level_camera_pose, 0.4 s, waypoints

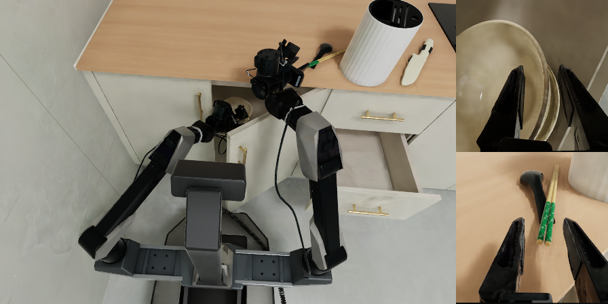R 233 544 669, 71 9 70, 70 1 -71, 36. L 78 888 715, 66 50 56, 41 39 -82, 31. Camera 797, 1 85 53, 100 -2 0
R558636417571509570570501429036 L519722429566550556541539418031

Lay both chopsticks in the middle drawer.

R561639419570516570571500429037 L518713420565551556541538417031
